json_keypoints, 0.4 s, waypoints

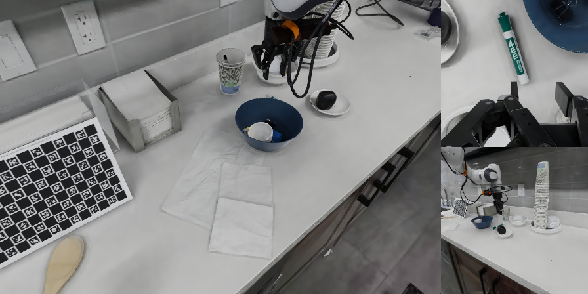R 723 34 111, -2 -3 -100, 33 94 -4, 47. Camera 258 602 592, 52 -42 -74, -62 -78 1
{"arm": {"points": [725.7, 37.9, 231.1, 712.2, 2.7, 112.4, 734.3, 65.5, 109.9]}}

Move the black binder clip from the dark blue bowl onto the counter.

{"arm": {"points": [668.1, 96.9, 231.4, 647.5, 65.5, 112.6, 698.4, 109.1, 111.2]}}
